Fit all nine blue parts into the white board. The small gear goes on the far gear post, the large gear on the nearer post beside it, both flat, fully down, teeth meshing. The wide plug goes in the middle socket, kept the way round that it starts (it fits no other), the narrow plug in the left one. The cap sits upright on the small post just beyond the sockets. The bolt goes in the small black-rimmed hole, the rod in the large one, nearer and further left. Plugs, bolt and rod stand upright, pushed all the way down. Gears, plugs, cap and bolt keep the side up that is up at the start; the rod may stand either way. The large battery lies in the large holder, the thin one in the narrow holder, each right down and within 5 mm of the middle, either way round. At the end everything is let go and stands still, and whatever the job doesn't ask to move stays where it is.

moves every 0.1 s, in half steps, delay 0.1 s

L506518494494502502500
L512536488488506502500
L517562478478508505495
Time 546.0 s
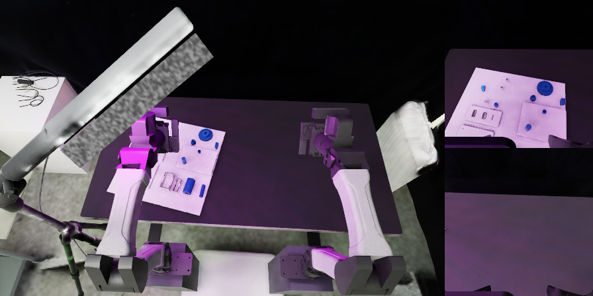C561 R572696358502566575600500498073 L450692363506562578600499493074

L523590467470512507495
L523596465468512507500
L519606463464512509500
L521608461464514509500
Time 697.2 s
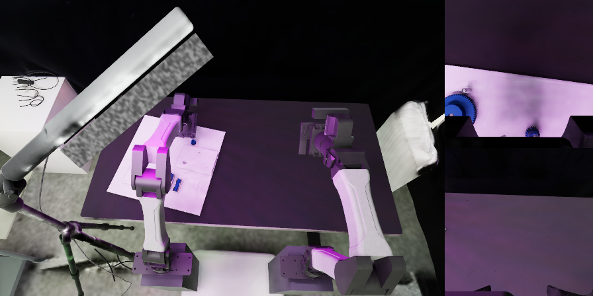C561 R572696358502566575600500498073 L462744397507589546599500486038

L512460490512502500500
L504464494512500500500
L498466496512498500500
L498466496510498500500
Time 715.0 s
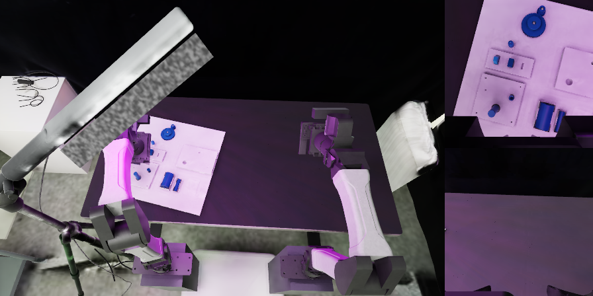C561 R572696358502566575600500498073 L427717354500593536600500498029

hold
hold
hold
hold
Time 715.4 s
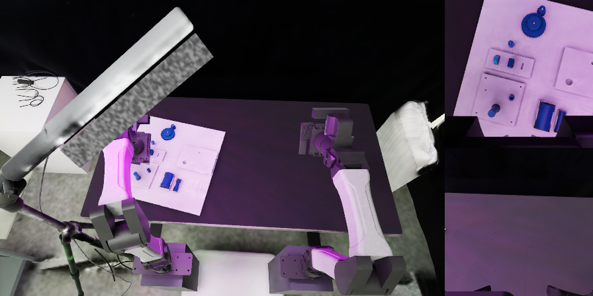C561 R572696358502566575600500498073 L427717354500593536600500498029

hold
hold
hold
hold
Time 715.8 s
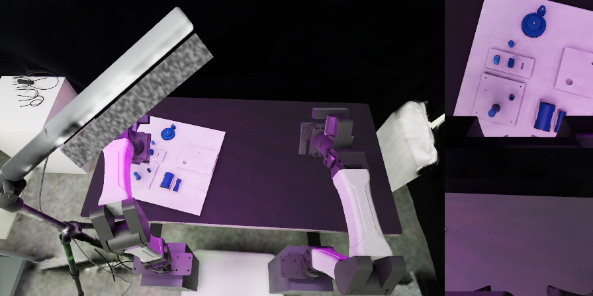C561 R572696358502566575600500498073 L427717354500593536600501498029

done
